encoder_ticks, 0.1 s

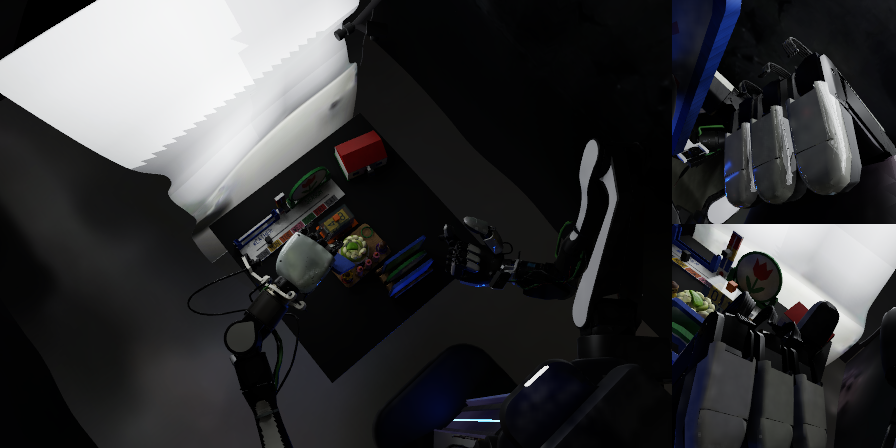R joints -82 -52 17 25 79 97, 292 -164 230, 91 -30 27, -41 -66 63, 26, tips 40 97 67, 43 45 73, 23 74 5, 38 72 -9, 49 71 -26. L joints -5 -50 72 94 -57 -14, 426 98 271, -31 -49 -82, 22 -87 44, 6, tips 35 -88 71, 34 -55 72, 17 -76 7, 31 -76 -4, 42 -79 -24. Camera 215 248 1392, 21 -19 -96, -68 -74 0
1114,1456,2240,2332,2942,3155,26,40,97,67,43,45,73,23,74,5,38,72,-9,49,71,-26,1992,1484,2869,3115,1397,1887,6,35,-88,71,34,-55,72,17,-76,7,31,-76,-4,42,-79,-24

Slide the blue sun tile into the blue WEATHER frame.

1098,1467,2244,2338,2954,3155,32,40,97,67,43,46,72,23,74,5,38,72,-9,49,71,-26,2046,1517,2858,3081,1480,1916,0,35,-88,71,34,-55,72,17,-76,7,31,-76,-4,42,-79,-24
